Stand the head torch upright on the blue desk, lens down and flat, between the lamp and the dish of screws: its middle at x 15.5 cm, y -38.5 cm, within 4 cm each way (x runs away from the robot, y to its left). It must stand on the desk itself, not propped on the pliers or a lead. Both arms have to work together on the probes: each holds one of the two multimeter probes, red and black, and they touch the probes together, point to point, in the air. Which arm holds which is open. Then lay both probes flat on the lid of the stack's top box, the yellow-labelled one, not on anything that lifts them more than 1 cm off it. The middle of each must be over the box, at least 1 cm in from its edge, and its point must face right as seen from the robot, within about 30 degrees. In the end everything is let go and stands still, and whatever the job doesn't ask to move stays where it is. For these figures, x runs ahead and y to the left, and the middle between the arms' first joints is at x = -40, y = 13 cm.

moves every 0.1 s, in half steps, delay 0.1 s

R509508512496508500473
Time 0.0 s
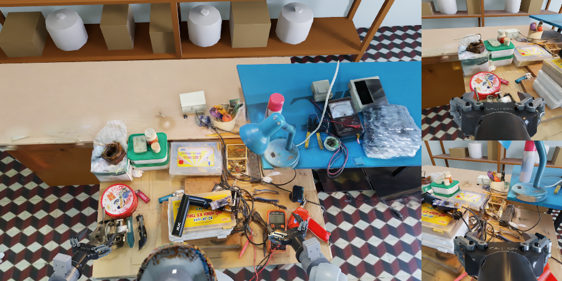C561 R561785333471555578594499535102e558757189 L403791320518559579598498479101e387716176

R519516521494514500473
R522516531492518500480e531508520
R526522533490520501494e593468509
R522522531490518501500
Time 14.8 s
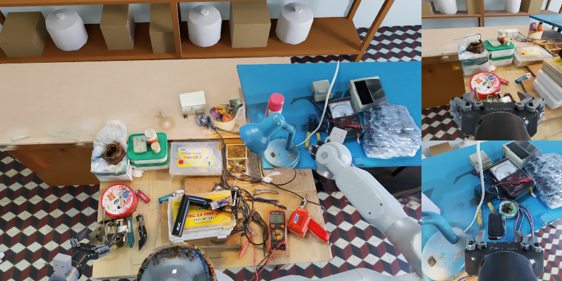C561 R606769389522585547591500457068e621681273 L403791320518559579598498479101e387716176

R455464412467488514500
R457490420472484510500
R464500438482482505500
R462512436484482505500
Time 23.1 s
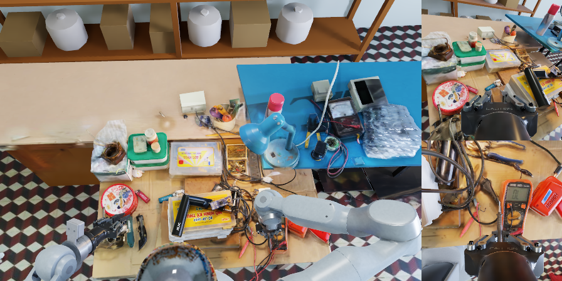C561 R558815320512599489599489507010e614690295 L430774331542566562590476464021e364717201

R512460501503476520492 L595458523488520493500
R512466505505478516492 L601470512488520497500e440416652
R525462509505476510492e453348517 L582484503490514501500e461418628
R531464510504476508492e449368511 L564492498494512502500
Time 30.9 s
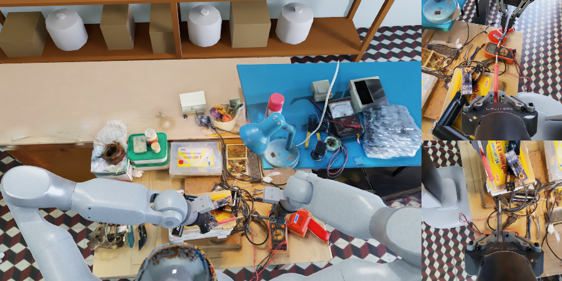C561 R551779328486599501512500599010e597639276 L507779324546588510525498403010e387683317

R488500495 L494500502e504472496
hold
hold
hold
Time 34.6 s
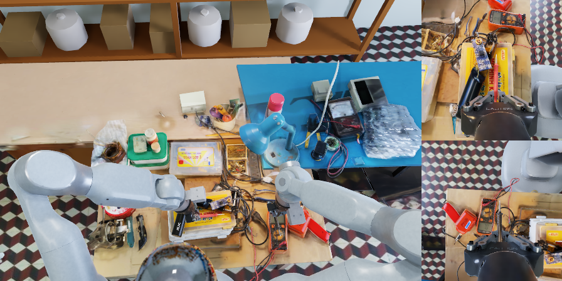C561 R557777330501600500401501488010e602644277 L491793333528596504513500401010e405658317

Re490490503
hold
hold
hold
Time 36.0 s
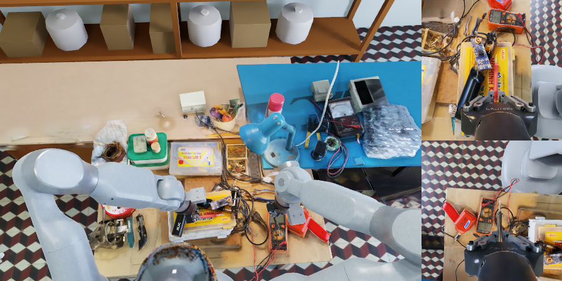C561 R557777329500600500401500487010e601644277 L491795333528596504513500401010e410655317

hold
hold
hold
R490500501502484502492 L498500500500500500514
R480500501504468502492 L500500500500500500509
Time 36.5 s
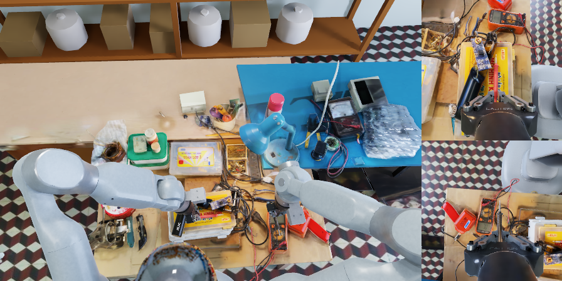C561 R557777330501600500401501484010e601644277 L491795333528596504513500401010e410655317

R466500498504454506492e508512502 L500470498500500500506
R460500498504446506492e480480509 L500440496
R464498496504444504492 L480408501502496492500
R468500496504444504492 L456394500503494484500
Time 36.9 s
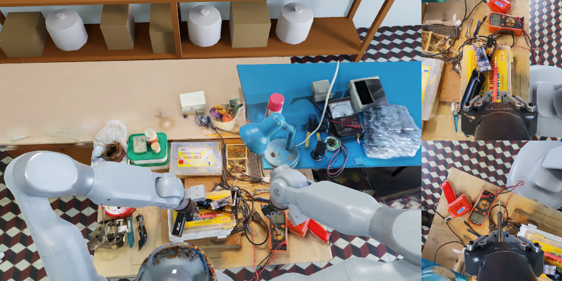C561 R550777330497600504412499452010e601644278 L490786333529596504514500401018e406650311

R464500496504444506492e490494509 L418410503507484476500e373462375
R462500496504444506492e489492511 L396434500506478470500e352496356
R454500497504438506492 L379466487506468472500
R444500497504434506492 L383480485508460471500
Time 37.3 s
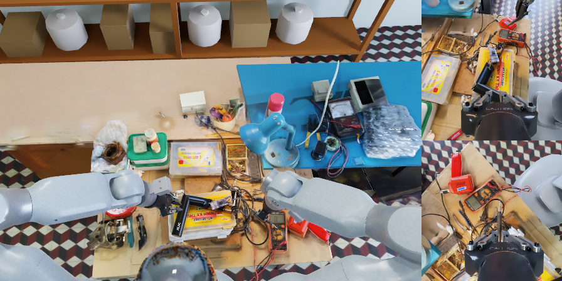C561 R543777330491599505441499419010e598642280 L472769335544589514527503404018e381646286

R416504499504432504492e431464560 L405494477505462478500
R390506498504432504492e395452584 L421500480505464482500
R380510497502442500492 L435502484505472486500
R376512499500454500492 L447502485503476486500e478532399
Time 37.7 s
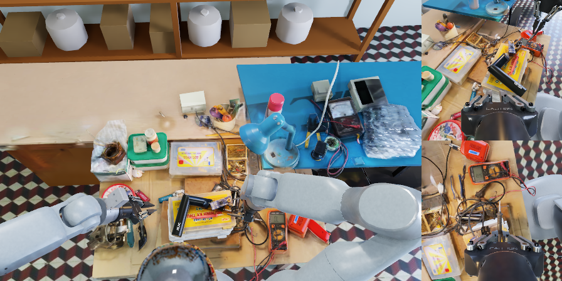C561 R525778329487599503485501401010e585638292 L452767333550580532551502414018e359660255

R372524501500464500492 L459502488502482492500e502496436
R376538503500470500492e377512589 L469504492502488494500
R414556501500484500492e404526576 L486502495502494498500
R454566505 L494502496
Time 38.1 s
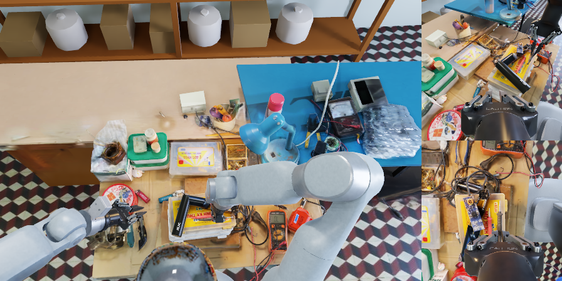C561 R501784328487599499510500400010e565639309 L444768331551576540561500421018e357662242

R482552501
R492532500
R496512504
R498504504
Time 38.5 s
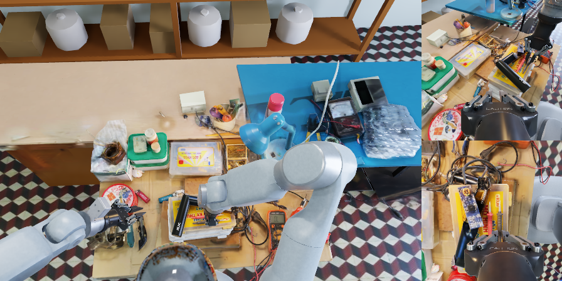C561 R497793328487599499511500401010e558645318 L444768331550576540561501421018e358662241

R498500506
R498498506
R498498506
R498498506
R500498504
hold
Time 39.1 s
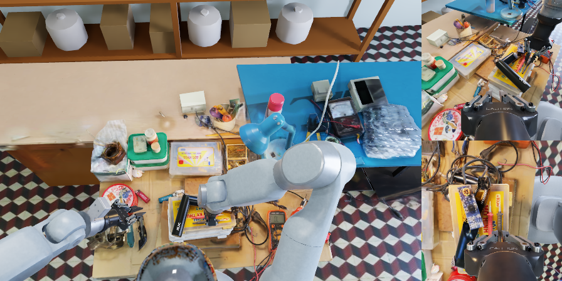C561 R497793328487599499510500401010e558645318 L444768331550577540561501421018e358662241

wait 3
R500504500
R500506500
R500508500
R500508500
R500508498e510514507
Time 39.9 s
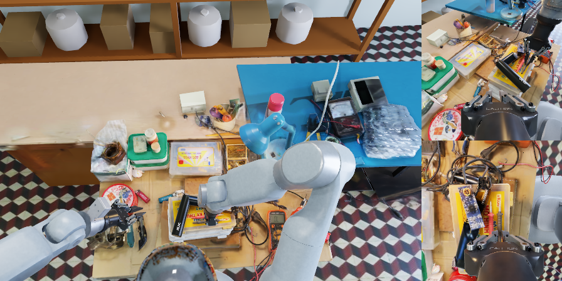C561 R497794329487599499510501401010e558646319 L444768331550577540561501421018e358662241

R500508498e510514507
R500500500
hold
hold
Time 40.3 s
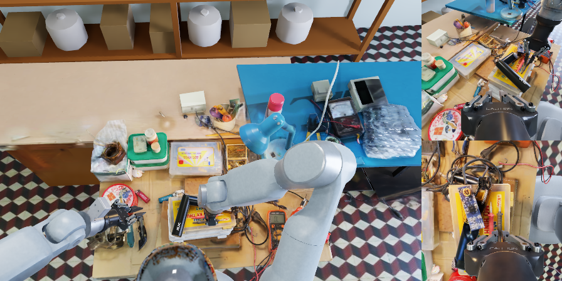C561 R497794329487599499510501401010e559647319 L444768331550577540561501421018e358662241

hold
hold
R500502500500500500514
R500502500500500500509
R500500498500500500506
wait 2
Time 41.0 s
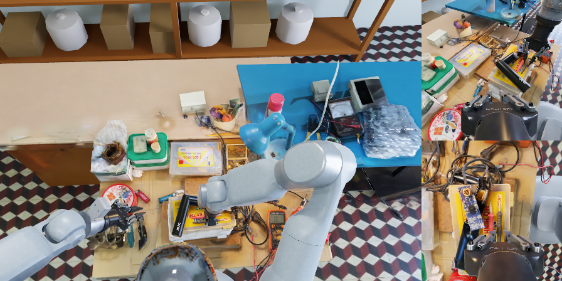C561 R497794329487599499510500401017e560646318 L444768331550577540561501421018e358662241

hold
R500470500
R500438500
R532414500
R570406496
R604422492e577440381
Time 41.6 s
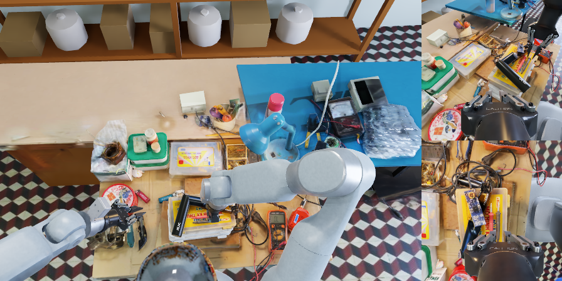C561 R501782329487599499511500401018e566639309 L444768331550577540561501421018e358662241

R620440491e577456379
R602460490
R570472492
R534486494
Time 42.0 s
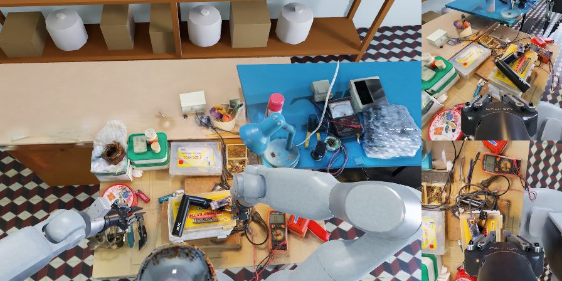C561 R522771327487599499511501401017e580632289 L444768331550577540561501421018e358662241

R510496497
hold
hold
hold
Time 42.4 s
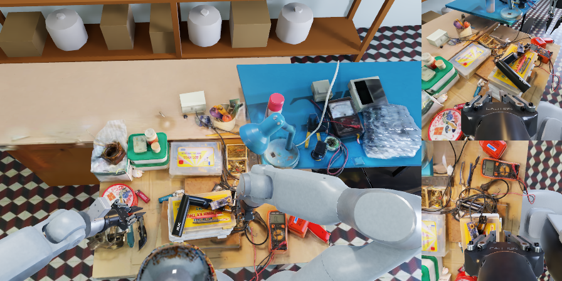C561 R524769327487599500510501401017e582631285 L444768331550577540561501421018e358662241

hold
hold
hold
hold
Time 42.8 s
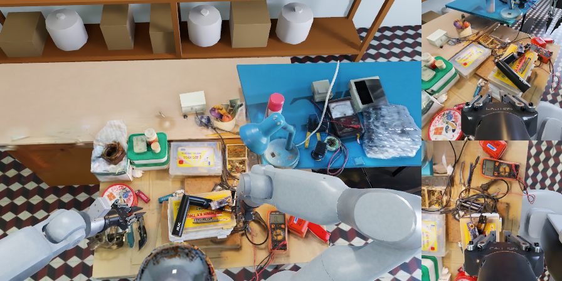C561 R524770327487599499510501401017e582631285 L444768331550577540561501421018e358662241

hold
hold
hold
hold
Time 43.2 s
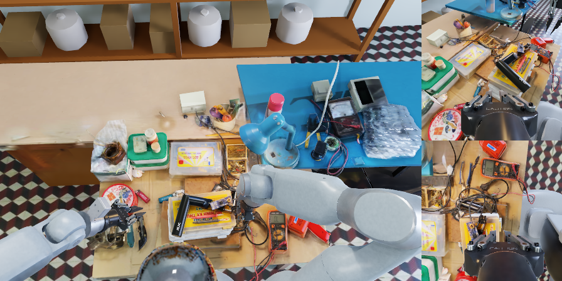C561 R524770327487599499510501401018e582631285 L444768331550577540561501421018e358662241

hold
hold
hold
hold
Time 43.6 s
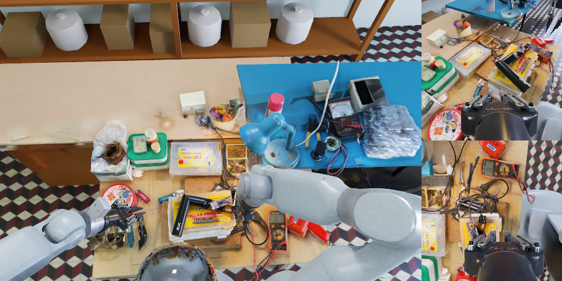C561 R524770327487599499510501401018e582631285 L444768331550577540561501421018e358662241

done
